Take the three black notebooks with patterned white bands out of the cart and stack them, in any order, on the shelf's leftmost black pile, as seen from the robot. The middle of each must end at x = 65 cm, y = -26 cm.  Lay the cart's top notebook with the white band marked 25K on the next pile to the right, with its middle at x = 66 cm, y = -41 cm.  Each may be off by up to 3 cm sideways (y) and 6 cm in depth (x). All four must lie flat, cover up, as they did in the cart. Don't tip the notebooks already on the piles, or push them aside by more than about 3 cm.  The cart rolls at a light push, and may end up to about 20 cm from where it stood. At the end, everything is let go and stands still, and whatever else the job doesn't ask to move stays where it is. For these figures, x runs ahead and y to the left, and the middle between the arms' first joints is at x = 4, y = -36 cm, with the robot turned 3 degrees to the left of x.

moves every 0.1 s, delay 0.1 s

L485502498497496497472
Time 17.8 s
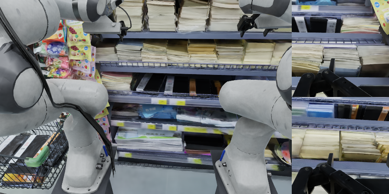C536 R607580464506586551400502508087e577541315 L458582475504587549401498511088e426540327

L471505495494492494472
L460507493492489492476
L456508489491487491487
L455508487492487490500
L457507485492488490500
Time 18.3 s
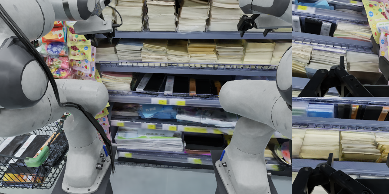C536 R607580464506586551400502508087e577541315 L445585474506590543400508497060e428540327

L457508484493488490500
L457509483493488490500
L459510483493488490500
L459513483493487490500
L458515484493487491500
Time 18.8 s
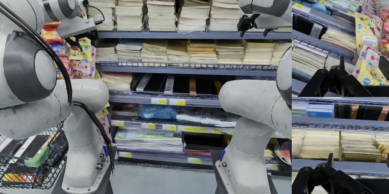C536 R607580464506586551400502508087e577541315 L428589470512592537405521478060e432541326

L459517485493488491500
L459519486492487491500
L458522488492487491500
L459523490491487492500
L459525491491487491500
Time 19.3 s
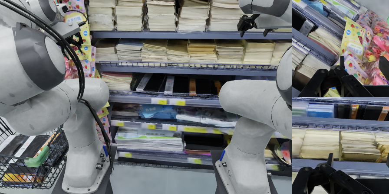C536 R607580464506586551400502508087e577541315 L413596465518593533414531460060e435539328

L459526493490487491500
L460524495491487491500
L458524498491487491500
L457524502491486491500
L459523504492487492500
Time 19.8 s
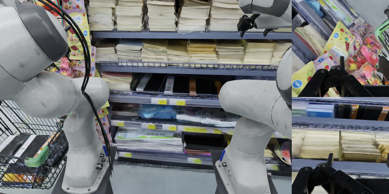C536 R607580464506586551400502508087e577541315 L399605461525593528427537443060e436532336

L458525507491486491500
L458527508491486490500
L460526510492486490500
L460528511491485490500
L460529512491486491500
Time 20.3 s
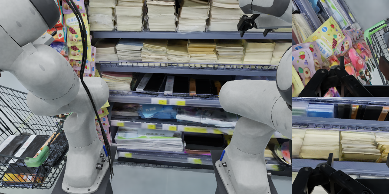C536 R607580464506586551400502508087e577541315 L386616461532591525443540428060e430523350

L462529512492486491500
L462531512492486491500
L461532511492486492500
L463531511493487493500
L461532510493486493500
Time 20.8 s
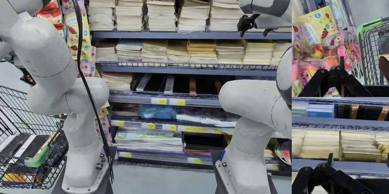C536 R607580464506586551400502508087e577541315 L374627462539589523463538415060e423516368

L460534509493485493500
L463531507494486495500
L461532505494485496500
L460533503494484496500
L463530503495485497500
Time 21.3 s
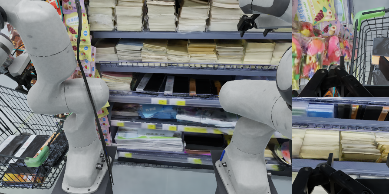C536 R607580464506586551400502508087e577541315 L362638463543586527486535407060e417515388

L462532499495485497500
L462533497495485497500
L464531495495486497500
L464533491495485497500
L465533488495485496500
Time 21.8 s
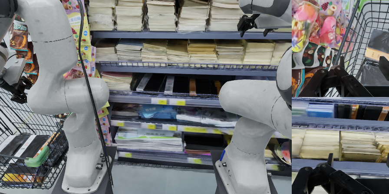C536 R607580464506586551400502508087e577541315 L350650460539586531509530405060e412518407

L467533488496485496500
L468534487496486496500
L469535487496486496500
L470536487496485495500
L469537487496485496500
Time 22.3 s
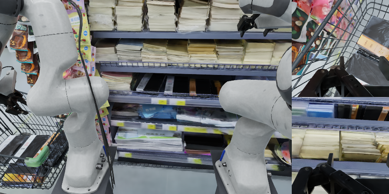C536 R607580464506586551400502508087e577541315 L339662453535587534531524408060e405525421

L469537487495485496500
L469537487495485496500
L477526494496489496500
L477526494495489497500
L474527494494487497500
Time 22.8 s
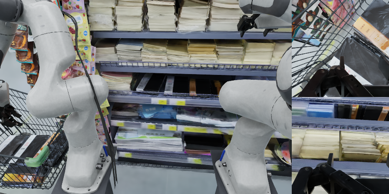C536 R607580464506586551400502508087e577541315 L330674446531589534546517413060e396535430

L471530492494485497500
L467534488492484498500
L465536486491483499500
L465536486490484499500
L464536486489484500500
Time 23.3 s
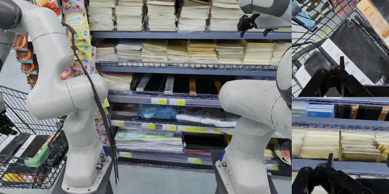C536 R607580464506586551400502508087e577541315 L320685439527591531563508422060e389544435

L464536486488484500500
L465534487489484501500
L465534485488484501500
L464535483488484502500
L466532483489485502500
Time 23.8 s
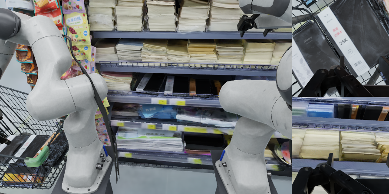C536 R607580464506586551400502508087e577541315 L310696432522595522576497435060e383556440

L465533482488485502500
L465533480488484502500
L466530481488485502500
L466531479488485503500
L467529478488486503500
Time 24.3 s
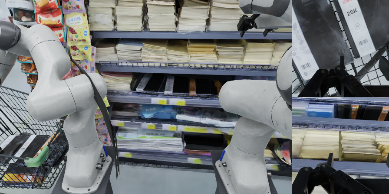C536 R607580464506586551400502508087e577541315 L300707423518598511587490451060e377568442

L469527479488487503500
L476520485491490503500
L479516486491492503500
L481512487492493502500
L482510488493493502500
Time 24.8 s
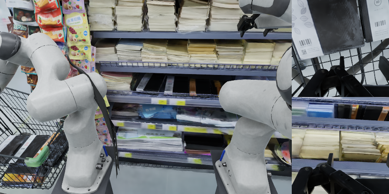C536 R607580464506586551400502508087e577541315 L293714416514599503593488464060e374578442

L483509489493494502500
L485508490494495502500
L487507491495496502500
L488506492495496502500
L488506492495496502500
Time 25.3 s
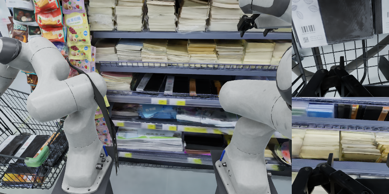C536 R607580464506586551400502508087e577541315 L289717413513599499595487470060e373582442

L488505492495496502500
L490504494496497501500
L491503496497498501500
L493501498497498501500
L494500499
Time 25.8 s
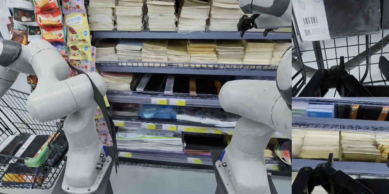C536 R607580464506586551400502508087e577541315 L288719411512599496596487474060e372585442

L495500499
L495499499
L496500499
L497500499
hold
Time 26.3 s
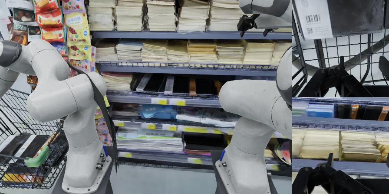C536 R607580464506586551400502508087e577541315 L287719411512599495596487475060e372585442

hold
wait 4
L501508502502500500500
L501516503
L502521505503500499500
L501522506503500499500
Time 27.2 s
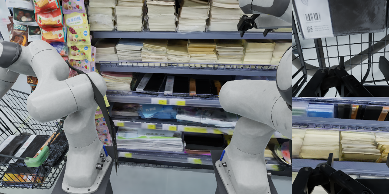C536 R607580464506586551400502508087e577541315 L287721411512599494596487475060e371587441

L500520506503500500500
L499517506503500500500
L500513509503500501500
L501510511503499501500
L501507513503499501500
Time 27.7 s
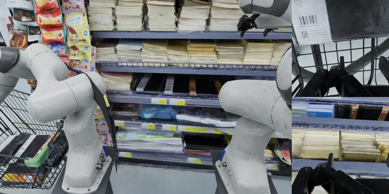C536 R607580464506586551400502508087e577541315 L287727411513599495596486474060e370590440

L502504515503499501500
L501503512
L501502510
L501502508
L502502507
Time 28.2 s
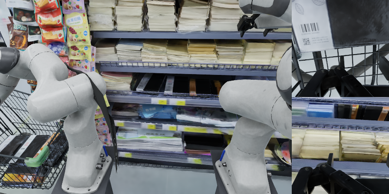C536 R607580464506586551400502508087e577541315 L287727413513599496596486474060e370590440

L502502506
L502502506
L502501505
L502500503
hold
